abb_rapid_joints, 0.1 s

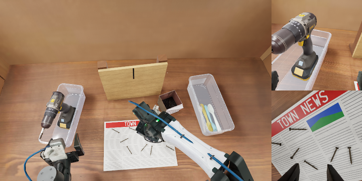R joints 41 96 71 -52 -2 70, 267 -21 120, 16 18 -97, -48 -85 -23, 32. L joints 22 10 15 -20 13 2, 224 303 209, 96 17 -24, 18 -98 2, 95. Camera 45 21 933, 47 -1 -88, -3 -100 -1
T_ROB_R: MoveAbsJ [40.8,95.6,71.2,-51.5,-1.7,69.8], vmax, fine, tool0;
T_ROB_R: g_MoveTo 32.0;
T_ROB_L: MoveAbsJ [21.8,9.6,15.4,-20.3,12.6,2.3], vmax, fine, tool0;
T_ROB_L: g_MoveTo 94.8;

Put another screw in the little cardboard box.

T_ROB_R: MoveAbsJ [47.2,102.9,68.0,-52.7,0.2,88.9], vmax, fine, tool0;
T_ROB_R: g_MoveTo 35.6;
